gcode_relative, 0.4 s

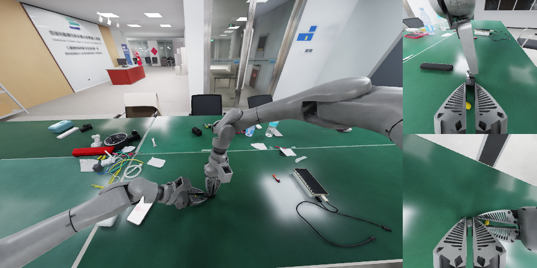R 353 -23 62, -25 12 -96, -30 93 20, 15. L 350 22 23, 25 -73 -64, -95 -32 0, 25. Base. Camera 50 27 647, 81 0 -58, -1 -100 -1

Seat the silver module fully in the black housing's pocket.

T1 G91 G1 X-3.8 Y-1.3 Z-7.9 A0.5 B0.3 C-0.3 S9.3
T2 G91 G1 X0.0 Y0.0 Z0.0 A0.0 B0.0 C0.0 S19.1
